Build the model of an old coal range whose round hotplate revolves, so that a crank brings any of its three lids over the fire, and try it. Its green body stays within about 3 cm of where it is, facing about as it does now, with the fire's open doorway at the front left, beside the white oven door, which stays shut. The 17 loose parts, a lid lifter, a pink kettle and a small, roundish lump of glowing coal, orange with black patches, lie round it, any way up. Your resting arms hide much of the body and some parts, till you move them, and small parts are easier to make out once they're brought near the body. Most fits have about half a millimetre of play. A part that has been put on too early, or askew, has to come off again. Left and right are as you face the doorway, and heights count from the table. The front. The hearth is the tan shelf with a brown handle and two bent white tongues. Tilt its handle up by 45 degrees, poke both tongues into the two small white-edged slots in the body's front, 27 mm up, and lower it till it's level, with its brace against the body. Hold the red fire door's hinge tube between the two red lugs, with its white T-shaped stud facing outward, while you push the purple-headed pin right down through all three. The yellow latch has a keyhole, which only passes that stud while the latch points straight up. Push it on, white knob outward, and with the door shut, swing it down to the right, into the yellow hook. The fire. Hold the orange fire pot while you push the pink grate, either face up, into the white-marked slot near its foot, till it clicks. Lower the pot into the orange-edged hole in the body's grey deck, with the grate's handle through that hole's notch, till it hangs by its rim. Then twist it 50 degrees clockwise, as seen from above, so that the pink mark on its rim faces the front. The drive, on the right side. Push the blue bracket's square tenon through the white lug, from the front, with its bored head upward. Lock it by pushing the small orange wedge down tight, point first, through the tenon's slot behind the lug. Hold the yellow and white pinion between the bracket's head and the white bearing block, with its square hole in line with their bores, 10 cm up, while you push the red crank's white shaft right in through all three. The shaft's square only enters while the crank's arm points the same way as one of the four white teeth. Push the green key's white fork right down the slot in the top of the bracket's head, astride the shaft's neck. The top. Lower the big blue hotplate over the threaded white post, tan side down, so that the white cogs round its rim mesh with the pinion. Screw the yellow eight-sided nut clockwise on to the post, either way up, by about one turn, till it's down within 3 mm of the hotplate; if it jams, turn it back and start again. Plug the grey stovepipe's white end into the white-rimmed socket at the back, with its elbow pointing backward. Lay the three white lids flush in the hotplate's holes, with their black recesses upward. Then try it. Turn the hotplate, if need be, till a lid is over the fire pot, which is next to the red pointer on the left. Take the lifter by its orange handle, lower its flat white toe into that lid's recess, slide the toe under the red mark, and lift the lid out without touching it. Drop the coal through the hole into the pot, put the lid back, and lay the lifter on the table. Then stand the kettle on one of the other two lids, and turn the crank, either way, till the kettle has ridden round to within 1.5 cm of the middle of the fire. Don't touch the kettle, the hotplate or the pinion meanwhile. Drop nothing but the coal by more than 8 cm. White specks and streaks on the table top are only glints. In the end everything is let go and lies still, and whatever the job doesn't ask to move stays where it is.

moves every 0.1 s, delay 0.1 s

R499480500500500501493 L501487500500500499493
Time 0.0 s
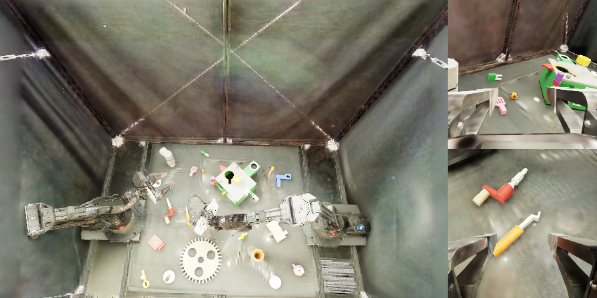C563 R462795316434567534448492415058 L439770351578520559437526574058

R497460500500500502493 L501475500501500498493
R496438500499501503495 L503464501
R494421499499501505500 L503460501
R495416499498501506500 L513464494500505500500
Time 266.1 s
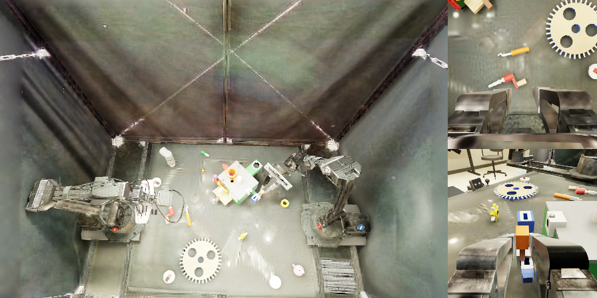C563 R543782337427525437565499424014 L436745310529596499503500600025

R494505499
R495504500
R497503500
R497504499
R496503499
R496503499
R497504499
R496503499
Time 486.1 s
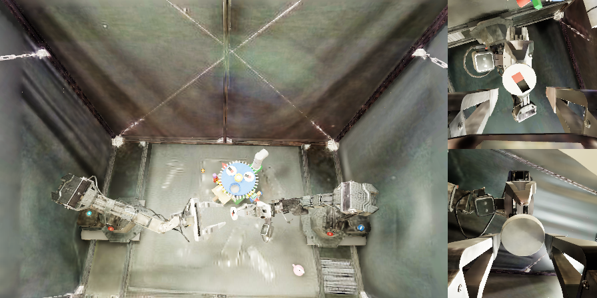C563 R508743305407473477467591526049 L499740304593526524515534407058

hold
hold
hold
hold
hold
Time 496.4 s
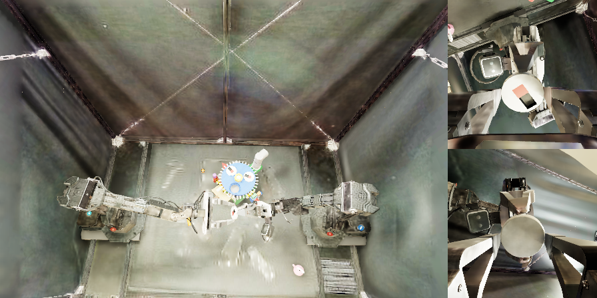C563 R509743305407473477467591526049 L510743306595530509497536407050

hold
hold
R500500500500500499514
R500499500500500500509
R500499500500500500508
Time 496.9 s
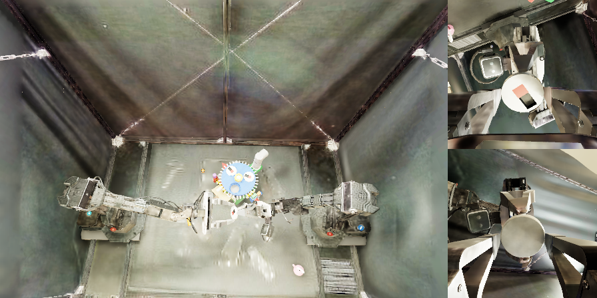C563 R509743305406473477467591527053 L509743306595530509497536407050

L500503500
L501502500
L501502500
hold
L501502500
L501502500
hold
L501502500
hold
R504500501
R509500501
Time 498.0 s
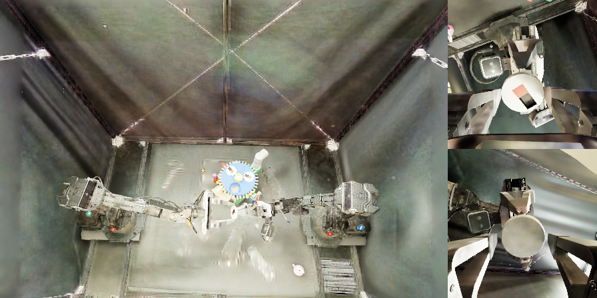C563 R509743305407473477467591527057 L509743306595530509497537407050

R518505503
R524508505
R525511508
R524513507
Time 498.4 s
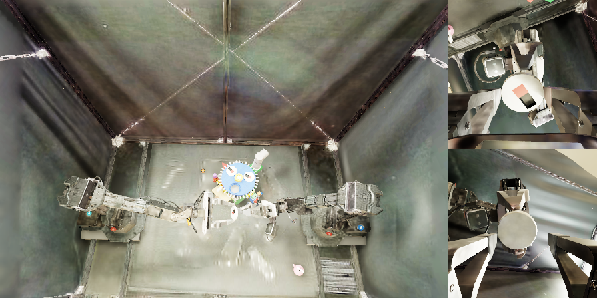C563 R514743306407472477466590527057 L509743306595530509497537407050

R515511505
R508507502
R504506500
R503506500
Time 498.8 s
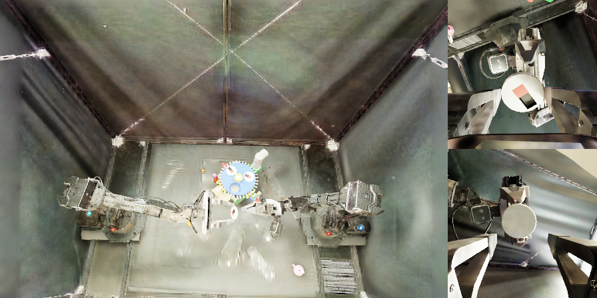C563 R518744307407472477466590527057 L509743306595530509497537407050

R502506500
R502506500
R502505501
R501504501
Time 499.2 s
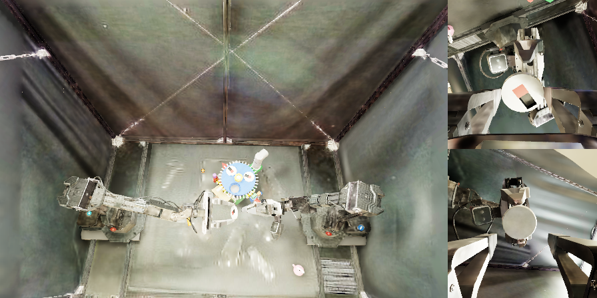C563 R519745307407472477466590527057 L509743306595530509497537407050

R500503501
R500502500
R500502499
R499501500
hold
R506500500496501494500 L502508508505507506490
R512499499493503489500 L504518516510513512490
R518496499488506486500 L505524529515520519490
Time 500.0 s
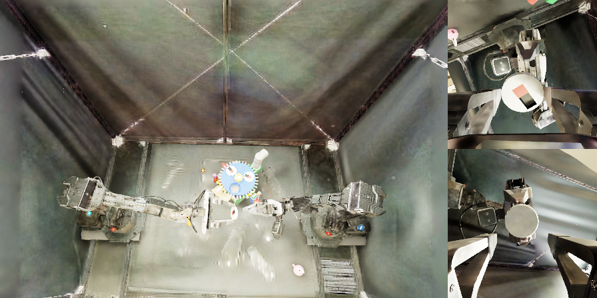C563 R520746308405477479472593524057 L510745307594534505491539408050

R521497498485507484500 L505527533518524522490
R524497497480507482500 L503528533519526525490
R524498499477508482500 L502527532519526526490
R525495498473509483500 L501525529519527527490
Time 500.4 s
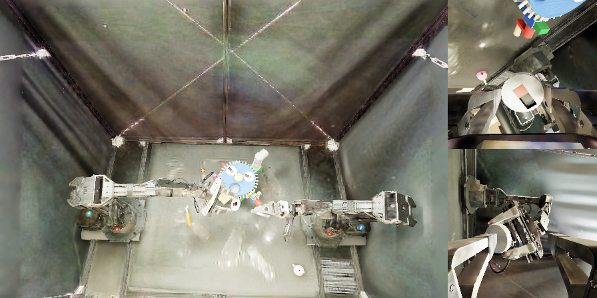C563 R528745308401493490493600506057 L511755318580560490454549426050

R525493498469509483500 L501525530519526527490
R525494496465509482500 L501522528518525526490
R524493498465510482500 L501521528517523526490
R523492497465511481500 L500519526516521525490
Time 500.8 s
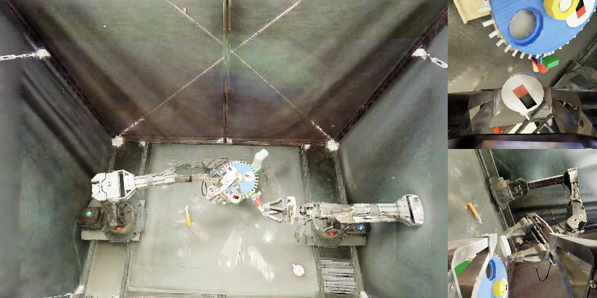C563 R537745308401514502513593467057 L512765328551585486420540456050

R523493496466511480500 L500517526515519525490
R521495496468513477500 L500514525515516523490
R519498496470514475500 L500513523514515522490
R518496496473516474500 L500508517512512519490
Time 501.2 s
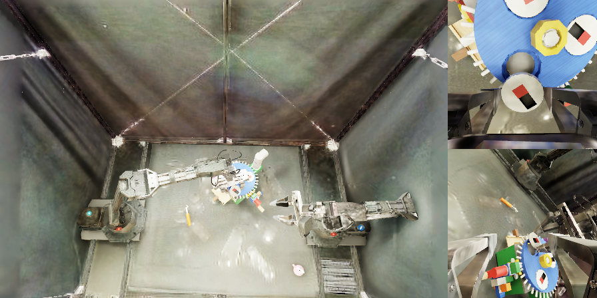C563 R546745307409542506525565428057 L512774338519598495403518481050

R518495497474517473500 L500503511511510516490
R518494496477518472500 L501497505507506508490
R517493497479520471500 L501494500503503502490
R516494498482521470500 L502492498
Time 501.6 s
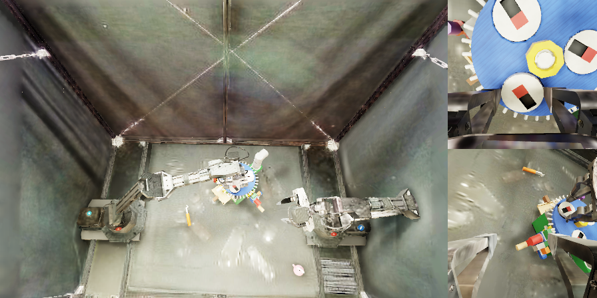C563 R554746306431572506522529407057 L512777342501600504400502491050

R516494498483521470500 L501492499
R515493499486519473500 L501492499
R514493499489517476500 L501492499
R508493499494510486500 L501492499
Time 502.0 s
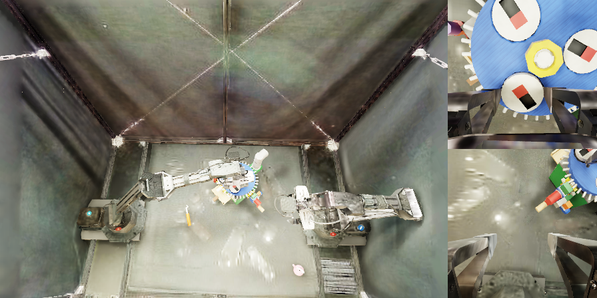C563 R560746306462593503502505400057 L512777342501600504400502491050

R501494500498503495500 L501494498
R497493500 L501494499
R497494500 L500495499
R497494500 L500495499
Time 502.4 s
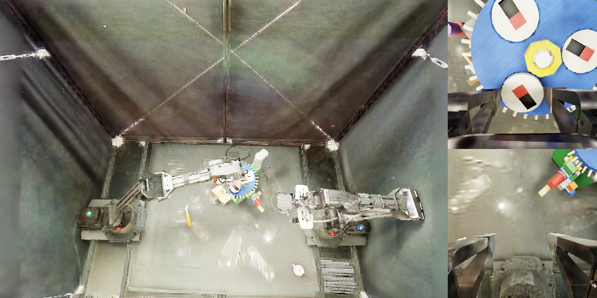C563 R562746306471596502496501400057 L512777342501600504400502492050

R497494501 L500495499
R497495501 L500497499
R499498500
hold
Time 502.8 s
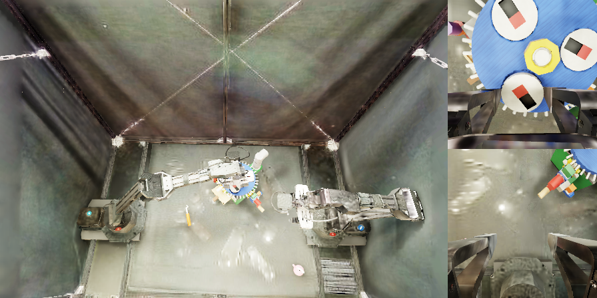C563 R561744306471596502496501400057 L512776342502600504400503492050

hold
hold
L500503500500501501490
L500506499499501502490
L500506499498501503490
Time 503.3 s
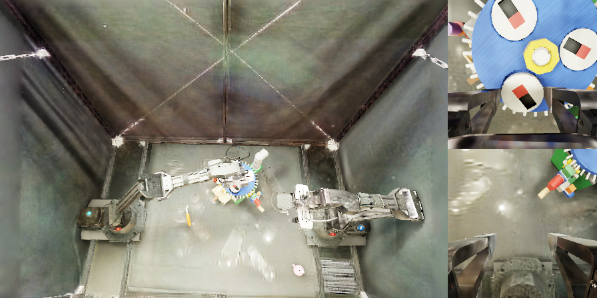C563 R561744306471596502496501400057 L512775342502600504400503492050

L501506500498501503490
L500510500498501503490
L499511500498501503490
L499511500
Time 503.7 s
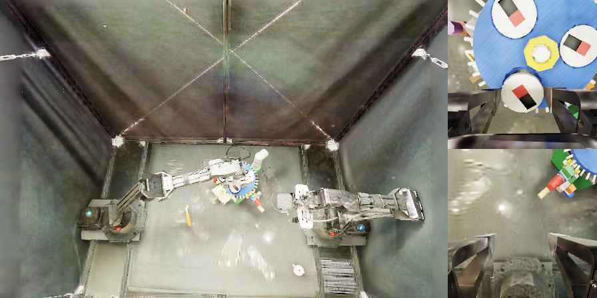C563 R561744306471596502496501400057 L512774341501600503400501494050

L499511501
L499512502
L500512502
L499512502
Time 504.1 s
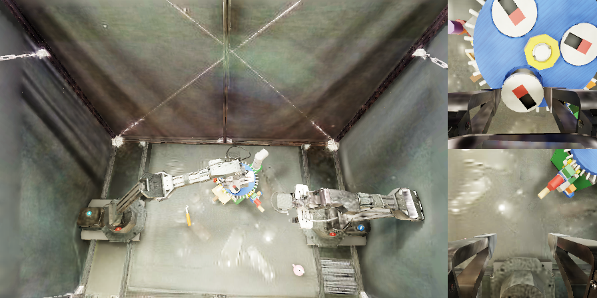C563 R561744306471596502496501400057 L512774341501600503400501495050

L499513502
L499514502
L499512502
L498509502
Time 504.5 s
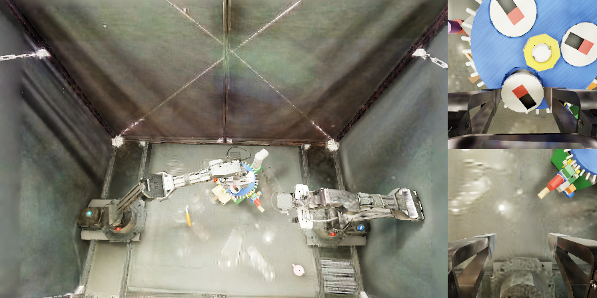C563 R561744306471596502496501400057 L512776341501600502400501495050

L498508502
L499507502
L500505502500499500490
L500505502
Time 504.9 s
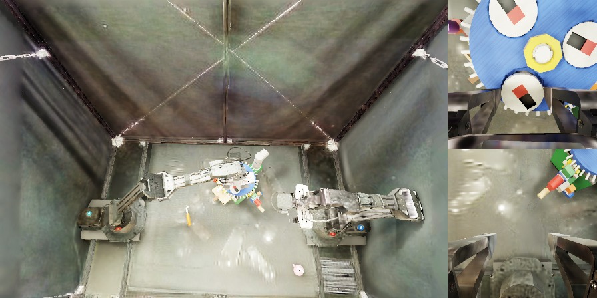C563 R561744306471596502496501400057 L512777341500600502400500495050

L500504502
L499503502
L499503501
L499503501
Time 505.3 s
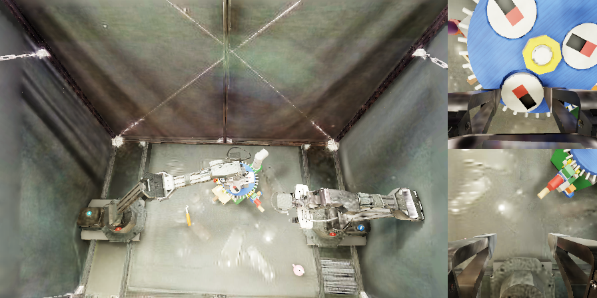C563 R561744306471596502496501400057 L512778341501600502400501495050

hold
hold
hold
L499501501500500501514
L499501501500500501510
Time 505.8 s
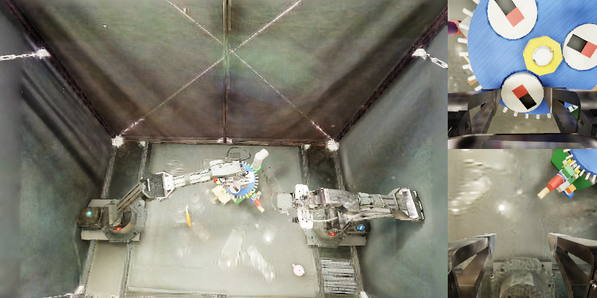C563 R561744306471596502496501400057 L512778341500600502400501495050

L500501501500500500508
L501502501
hold
hold
